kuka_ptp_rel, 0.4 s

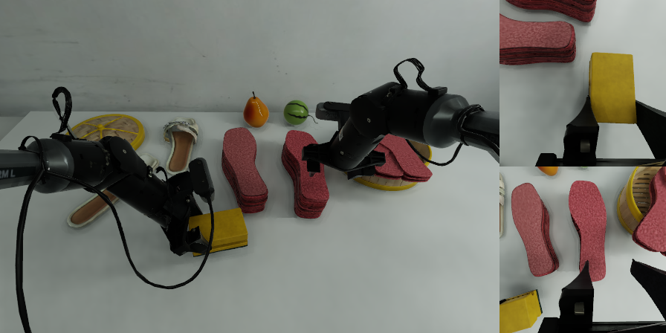R joints 21 110 -85 -11 46 33, 441 -150 109, 42 3 -91, -5 -100 -5, 71. L joints -16 103 -61 -39 43 85, 331 103 57, 11 -47 -87, -97 -26 2, 60. Camera 9 24 512, 74 -2 -67, -1 -100 1

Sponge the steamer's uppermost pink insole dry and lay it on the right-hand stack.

R: PTP_REL {A1 -15.02, A2 1.05, A3 -7.31, A4 6.54, A5 9.89, A6 -17.49}
R: GRIP(71.4)
L: GRIP(49.1)
